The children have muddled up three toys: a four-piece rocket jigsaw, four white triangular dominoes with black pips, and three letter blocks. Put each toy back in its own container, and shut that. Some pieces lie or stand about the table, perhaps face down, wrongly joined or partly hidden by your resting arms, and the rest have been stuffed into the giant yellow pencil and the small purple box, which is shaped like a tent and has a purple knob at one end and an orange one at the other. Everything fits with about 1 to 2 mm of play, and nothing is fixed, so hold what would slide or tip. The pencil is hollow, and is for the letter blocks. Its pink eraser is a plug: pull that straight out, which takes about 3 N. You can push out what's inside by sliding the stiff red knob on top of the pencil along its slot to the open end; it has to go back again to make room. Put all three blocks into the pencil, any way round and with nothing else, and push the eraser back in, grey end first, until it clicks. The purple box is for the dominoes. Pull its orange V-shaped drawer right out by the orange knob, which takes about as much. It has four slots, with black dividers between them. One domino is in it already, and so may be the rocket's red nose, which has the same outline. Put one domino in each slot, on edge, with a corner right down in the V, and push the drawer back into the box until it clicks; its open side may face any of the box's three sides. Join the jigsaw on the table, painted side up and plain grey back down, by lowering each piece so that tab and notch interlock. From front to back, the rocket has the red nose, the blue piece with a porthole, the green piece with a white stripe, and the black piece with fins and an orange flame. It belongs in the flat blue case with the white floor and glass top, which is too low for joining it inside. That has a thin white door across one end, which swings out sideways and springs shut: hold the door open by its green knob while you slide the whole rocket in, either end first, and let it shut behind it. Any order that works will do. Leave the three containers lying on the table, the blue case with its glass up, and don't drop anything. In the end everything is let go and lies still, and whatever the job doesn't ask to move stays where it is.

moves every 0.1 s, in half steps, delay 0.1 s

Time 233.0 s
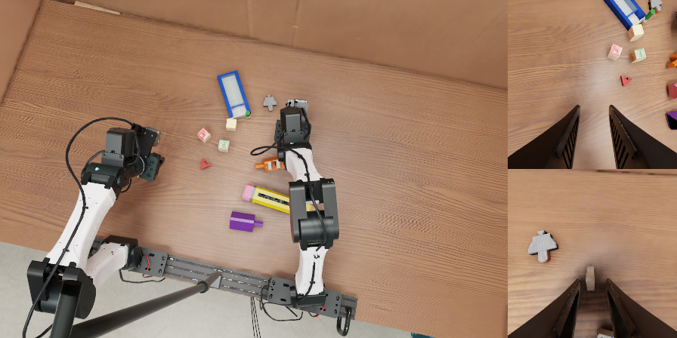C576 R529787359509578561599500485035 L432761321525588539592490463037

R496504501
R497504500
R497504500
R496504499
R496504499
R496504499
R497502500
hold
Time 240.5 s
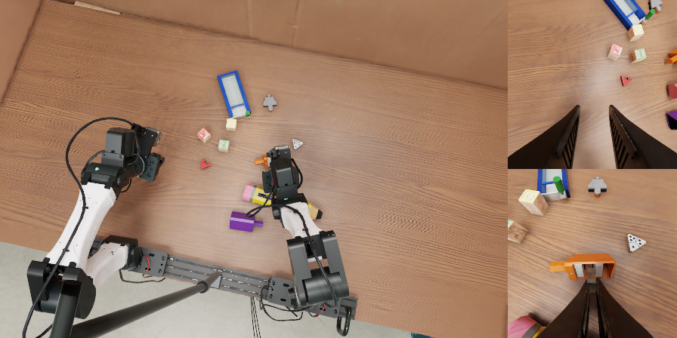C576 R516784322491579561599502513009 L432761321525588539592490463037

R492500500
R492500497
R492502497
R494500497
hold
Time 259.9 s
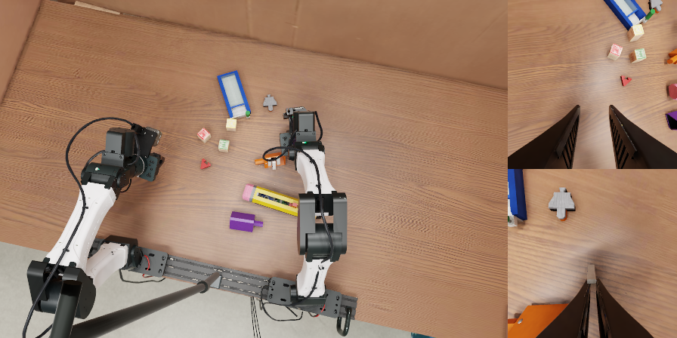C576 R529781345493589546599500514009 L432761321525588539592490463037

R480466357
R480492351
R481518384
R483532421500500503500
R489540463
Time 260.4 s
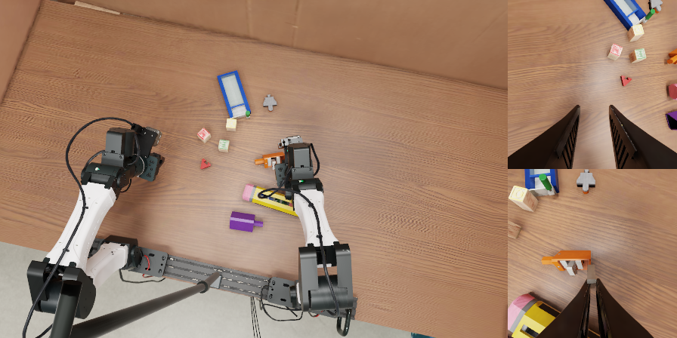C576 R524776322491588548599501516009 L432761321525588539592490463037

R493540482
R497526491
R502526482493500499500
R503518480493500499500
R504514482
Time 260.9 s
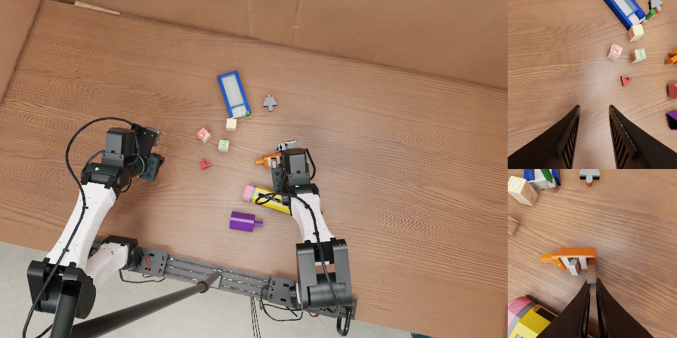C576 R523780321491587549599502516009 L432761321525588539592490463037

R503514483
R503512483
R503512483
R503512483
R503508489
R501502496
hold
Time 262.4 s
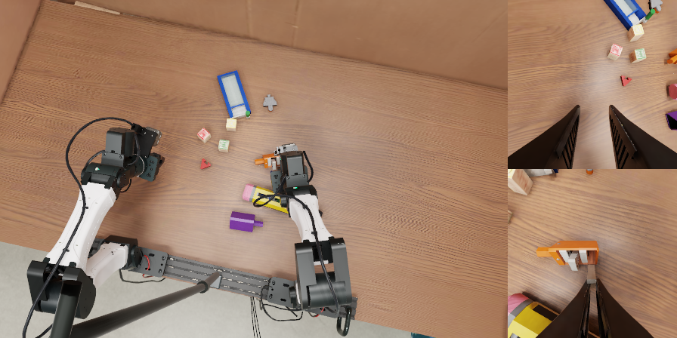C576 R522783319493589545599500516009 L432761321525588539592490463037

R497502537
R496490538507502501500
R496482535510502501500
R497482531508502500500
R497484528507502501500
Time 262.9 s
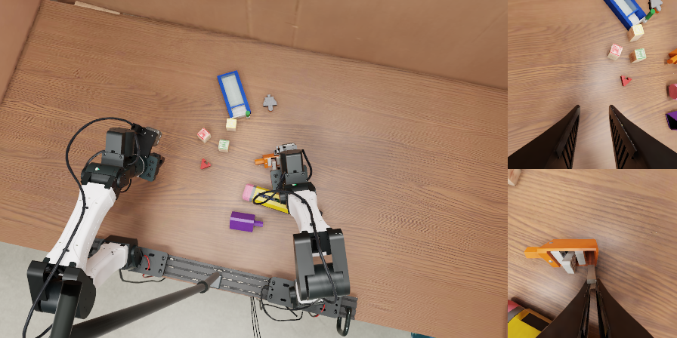C576 R523785320494590544599499515009 L432761321525588539592490463037

R497484528507502501500
R496484527507502501500
R497488520507502501500
R499492513
R499498504
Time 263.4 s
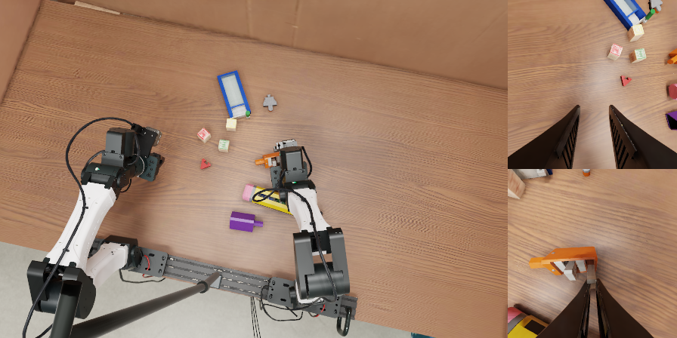C576 R522784323494588546599499515009 L432761321525588539592490463037

hold
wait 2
R499498504500494500500
R499498507500486500500
R497498506500488500500
R499502499500490500500
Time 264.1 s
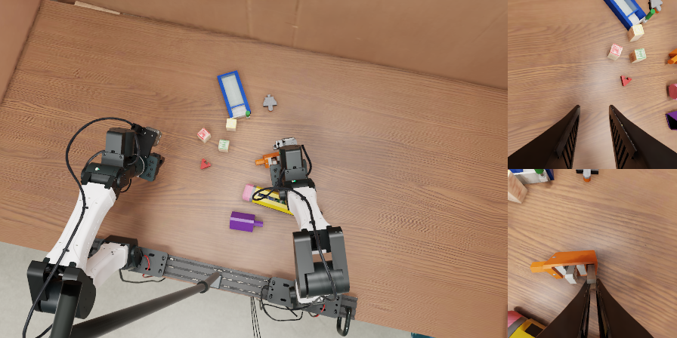C576 R522783324494588547599498516009 L432761321525588539592490463037

R499502496499492501500
R499504496497494503500
R499502496497494503500
R499502496
R501502496
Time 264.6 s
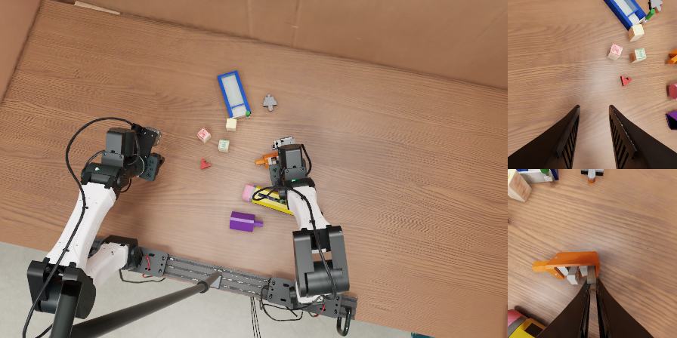C576 R521783324492588547598498519009 L432761321525588539592490463037

R503502497
R504502499
hold
hold
hold
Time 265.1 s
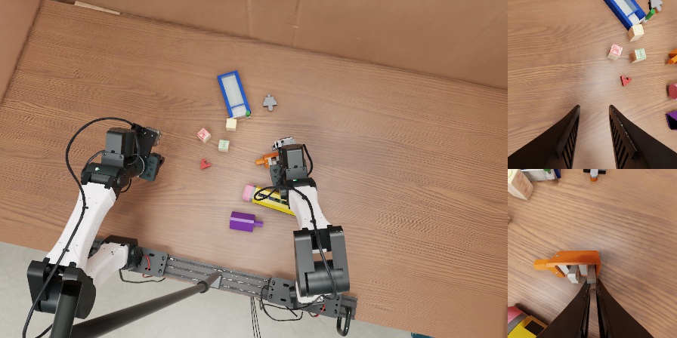C576 R522783324491588546598499521009 L432761321525588539592490463037

hold
R503500500
R504502499
R504502499
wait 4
R497506500
R496510504
R496512507
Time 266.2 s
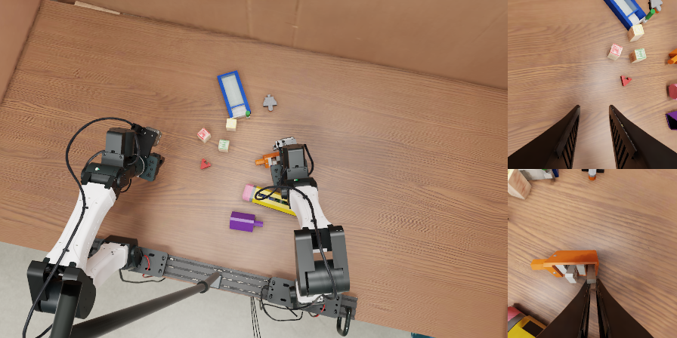C576 R522784324491588546598499520009 L432761321525588539592490463037

R496510510
R496504510
R496498510
R496498507
R496498504
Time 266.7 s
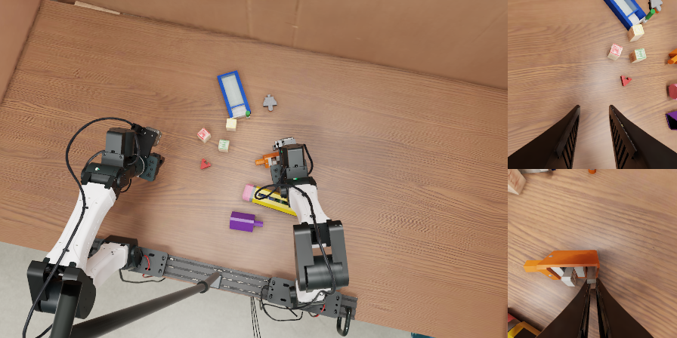C576 R522786324491589545598499520009 L432761321525588539592490463037

R496498504
R496498504
R497498503
R497498503
hold
R499498501501502499512
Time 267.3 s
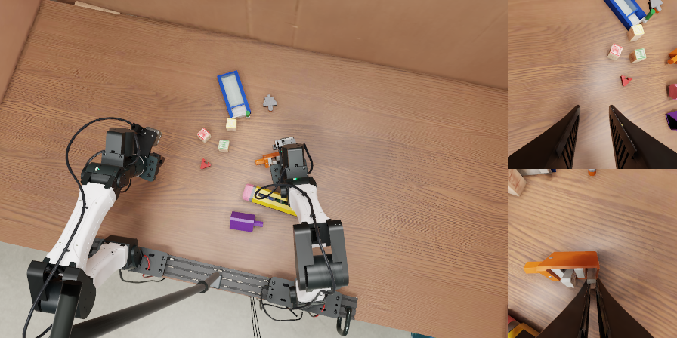C576 R522786325491588546598499520009 L432761321525588539592490463037

R499498501501502499512
R500500500500502500508
hold
hold
hold
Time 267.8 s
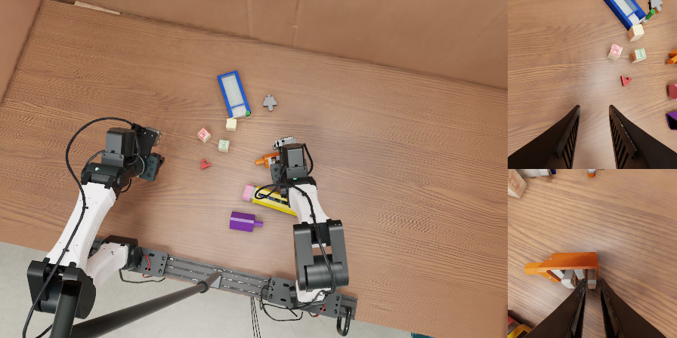C576 R522786325491588546598500520020 L432761321525588539592490463037

hold
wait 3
R504492487 L533506502501514501500
R510482476 L565512503503530503500
R510464470 L607520503503546503500
R510444468 L629524502503556503500
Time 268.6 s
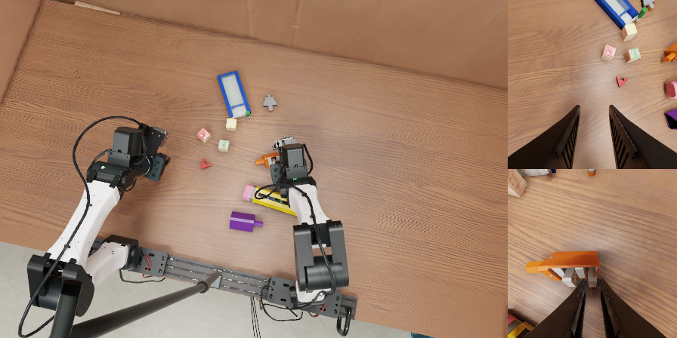C576 R522785324491589546598500520020 L438763321528588538589491455037

R506440458496512510500 L640522505506562503500
R502444451490526521500 L644516509508564503500
R493460448483546537500 L646514508510566501500
R486472446480560548500 L647514506510568499500
R479482445476570555500 L650514504510570499500
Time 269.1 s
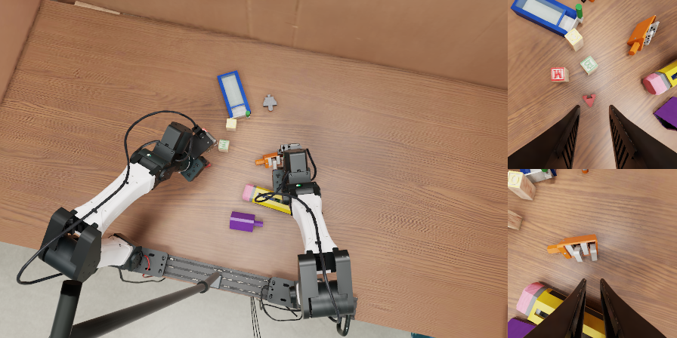C576 R522776315490591539599509506020 L465770322538589526564494424037

R478486438471574556500 L653514501509570497500
R479494431466578556500 L644518501510566496500
R481498426460580556500 L633524501509560494500
R482498428457582554500 L595532499506542494500
R482498428456582552500 L565538498503526494500
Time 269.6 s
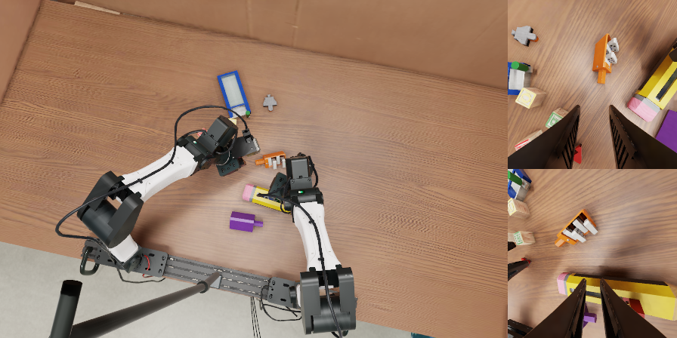C576 R519773305477593529585533458020 L490776325545588513531498405037

R481496429456582549500 L537524495501516496500
R479498428453582546500 L525508494500510497500
R481498429450582544500 L523496494501510496500
R481498429449582542500 L521492496500508494500
R481496429447584541500 L518494496500508494500
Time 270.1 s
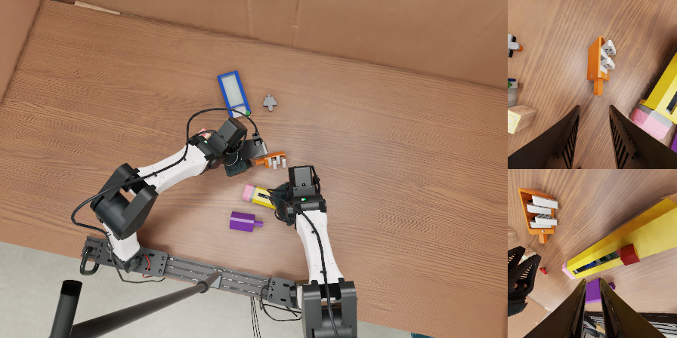C576 R515772294465592517544533416020 L494781325545588511526499403037

R479496428445582538500 L518496496500508494500
R478502432445578535500 L516496496500506497500
R476508436446574534500 L510498496
R473528453462554524500 L506500497
R473542470474536517500
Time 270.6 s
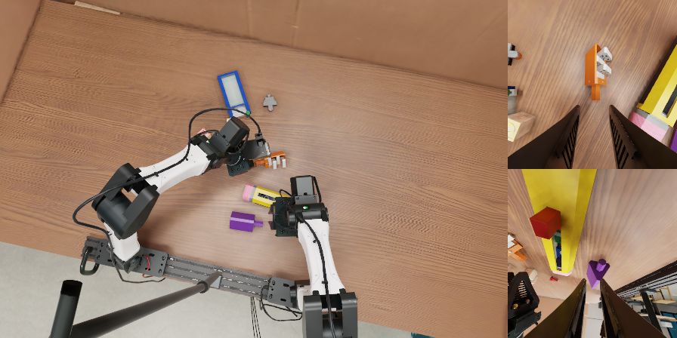C576 R512773283453588509496508400020 L496780325547587510523499403037

R482534479484520510500
R489524474486510508500
R493514476489506506500
R496512479491502506500
R496512479493502504500
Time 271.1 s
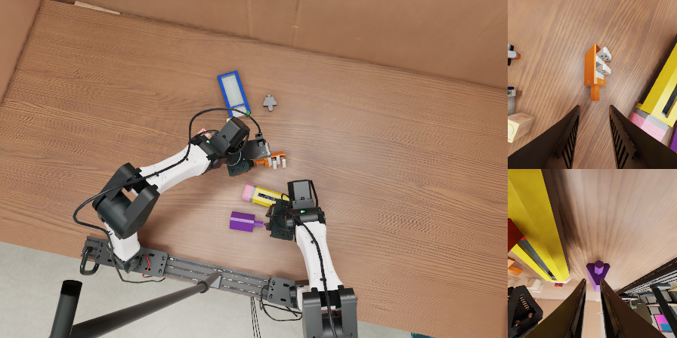C576 R510776283451586510484502401020 L496780325547587510523499403037

R496512479493500504500
R497508483494500503500
R497502491
R499502496
hold
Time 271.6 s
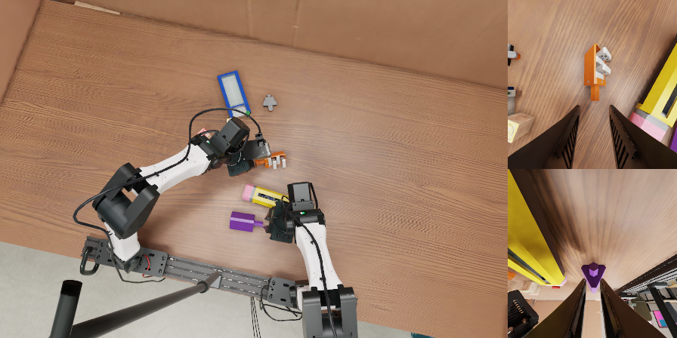C576 R510778281449586507483499401020 L497780325547588510522499403037

hold
hold
hold
R493512499500500500519 L508512500500502497500
R486524500500500500519 L517524500
R480534500500500500509 L524536502
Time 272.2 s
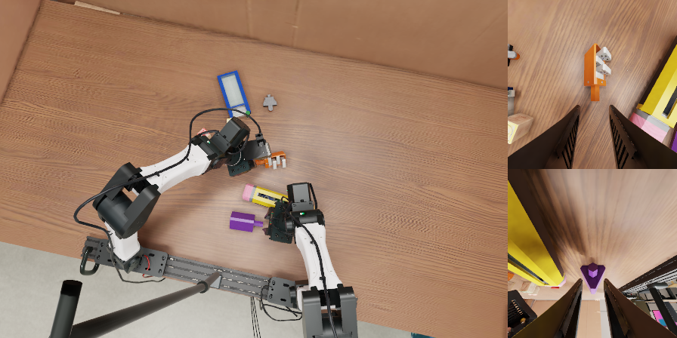C576 R509779281449586508484499401034 L497781325548587510522499403037

R480536500 L523540500
R483536500 L523536503
R486534500 L521530507
R493522501 L516516507
R500512500 L508506506
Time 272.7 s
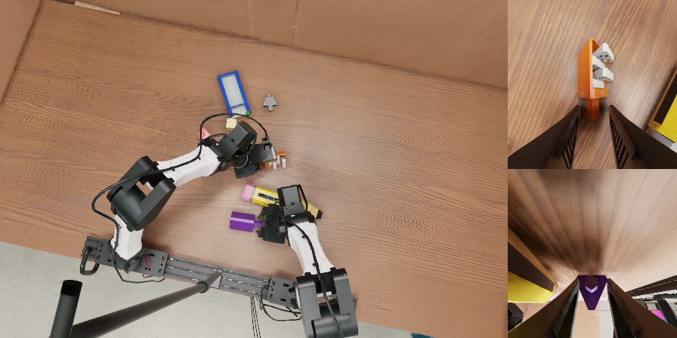C576 R504786280448585507485499401038 L501790325548588508520498402037

R503504503 L504498504
R504504504 L506496506
R503502506 L503496506
R504502504 L503496506
R504502504 L501498504
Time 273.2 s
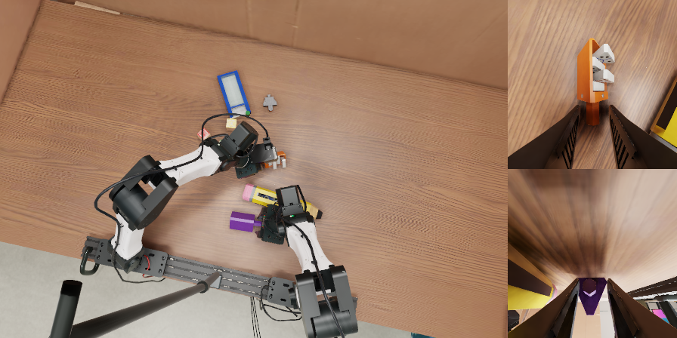C576 R504787280448585507484498401038 L502790325548587508521498402037

R503502503
hold
hold
hold
hold
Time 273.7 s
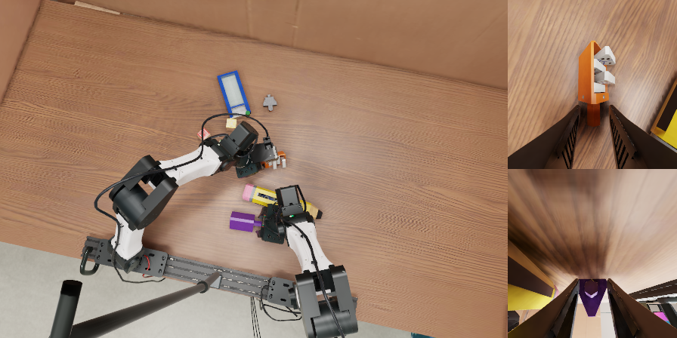C576 R504787281449586508483499401038 L502790325549587509521498402037

R500500500500500500471 L499500501501500501471
R500500500500500500471 L499500501501500501471
R500500500500500500486 L499480501500500500488
R500500500500500500495 L499462501500500500495
R500500500500500500495 L482430490490502501495
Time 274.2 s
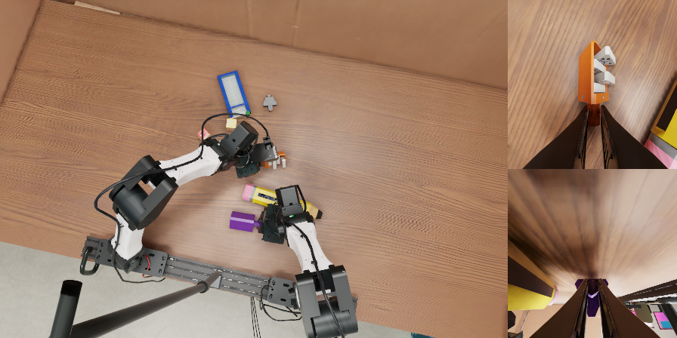C576 R504787281449586508483499401015 L502790325548587508521498402015

R500500500500500500495 L468400481483502500495
R500500500500500500504 L449378460466506494490
L441364452453506487490
L428388433441504477504
L424418418431500467500
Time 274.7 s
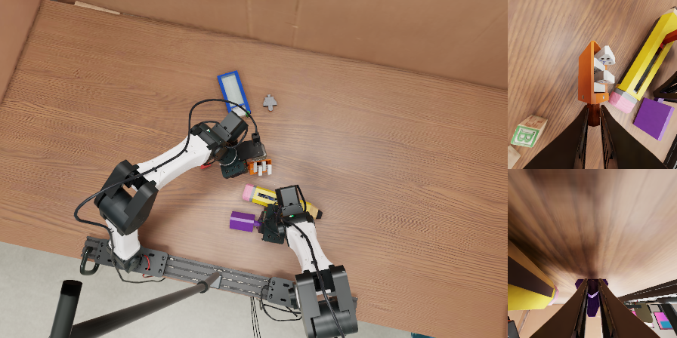C576 R504787281449586508483499401015 L489776316538591485524474407014

L420458405425492459500
L416486395422486453490
L427518401431482450490
L441534415444478449504
L464534435458482455500
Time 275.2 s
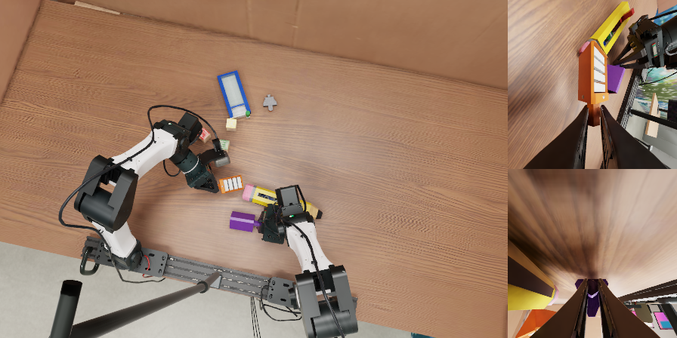C576 R504787281449586508483499401015 L469775300556567452527430434014

L476530450468484462500
L493508470482490470490
L503492483492494477504
L507484490497496483500
L504486490497496486500
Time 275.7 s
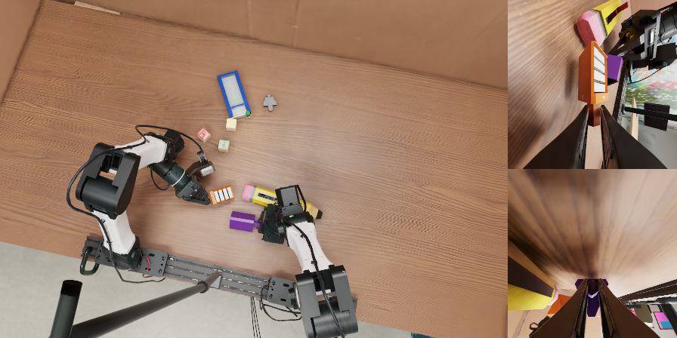C576 R504787281449586508483499401015 L464781294568551447521418447014

L499490484511506489490
L494492480528516489490
L485494482551528492504
L477496483569536496500
L472502480579542500500
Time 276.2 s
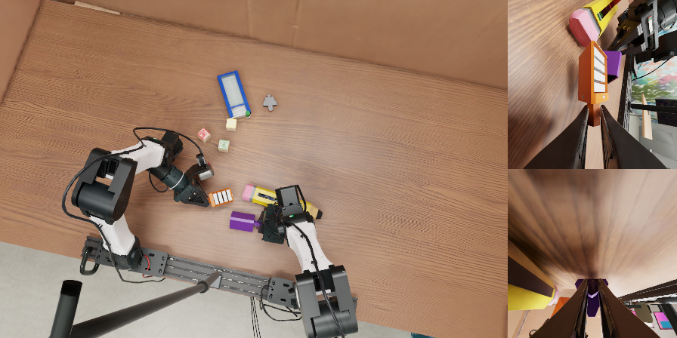C576 R504787281449586508483499401015 L463782292567556451513427433014

L469508477581544505500
L465510479581542508490
L463512480581542508490
L466516483576538509504
L469522483572534510500
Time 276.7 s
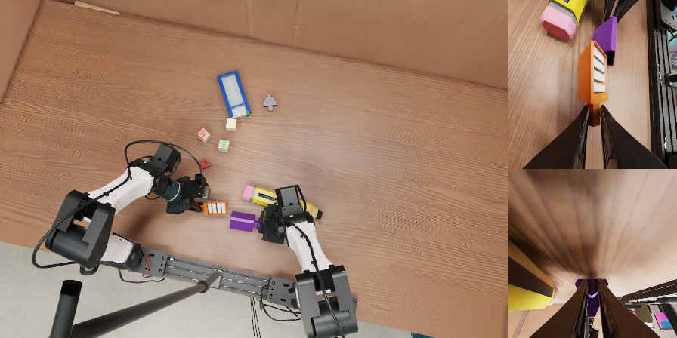C576 R504787281449586508483499401015 L458784290556578473492473404014

L489530483547522510500
L504536484521512510500
L506528489506504509490
L496518487499498507490
L492510489497496506504
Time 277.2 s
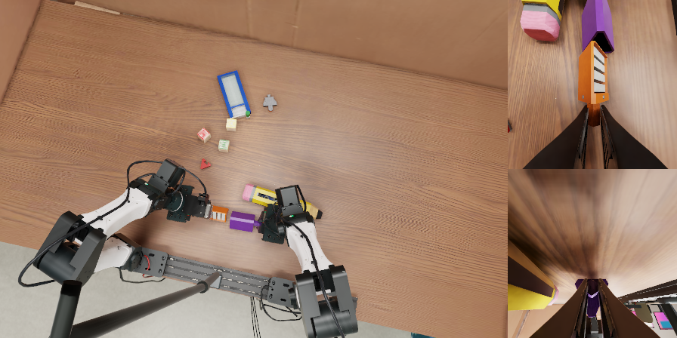C576 R504787281449586508483499401015 L458788289551585488479499402014

L494506491
L497506491
L497504491499498501490
L496504493
L499500496500500500504
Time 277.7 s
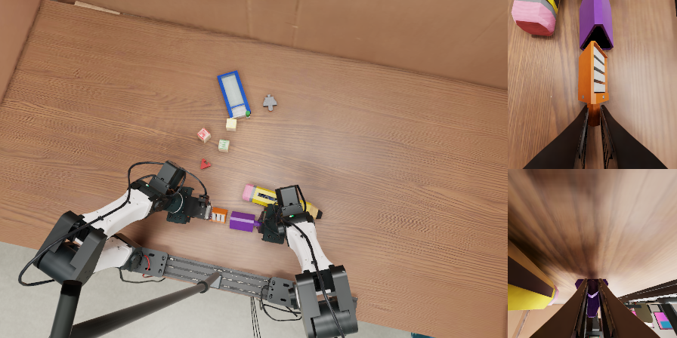C576 R504787281449586508483499401015 L457789288550586488480498402014

hold
hold
L501498501501500499490
hold
L500500500500500500504
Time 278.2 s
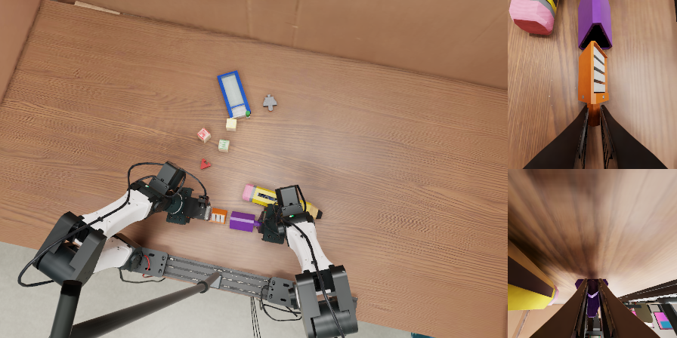C576 R504787281449586508483499401015 L457789288550586488480498402014

hold
L506498497
L513496493500498500490
L517496492
L514498492499494499504
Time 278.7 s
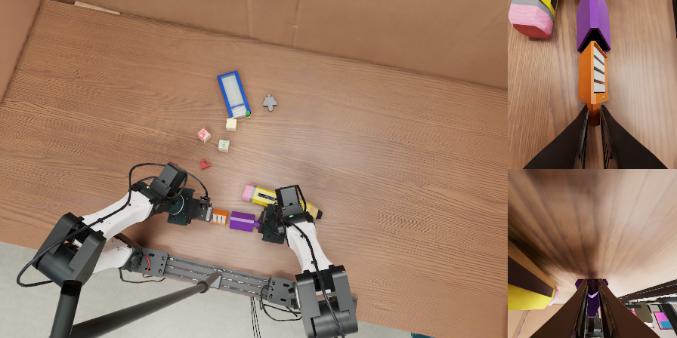C576 R504787281449586508483499401015 L458789287550586488479499402014

L506502494497494500500
hold
hold
L500500500499500501490
hold
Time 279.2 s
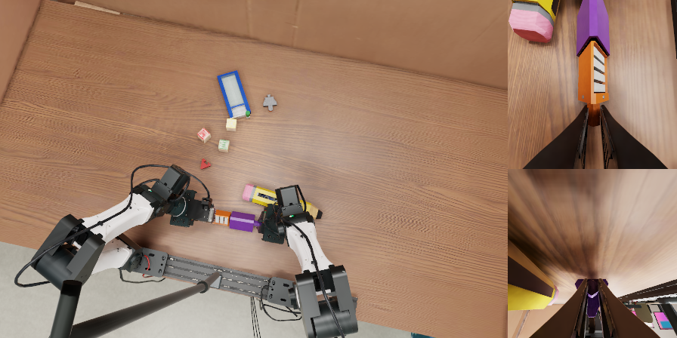C576 R504787281449586508483499401015 L460789286551586489482498402014

L506500500501500501504
L511500500
L514500500
L514500500
L511500500497500500490
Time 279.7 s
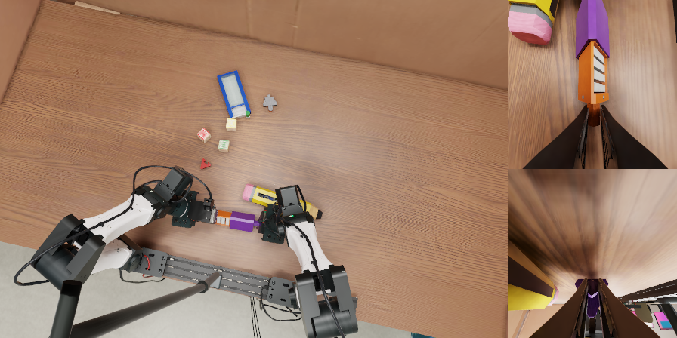C576 R504787281449586508483499401015 L461789285550586490482499402014

L508500500
L507498501499500499504
L508496503
L508496503
L507496501499502499490
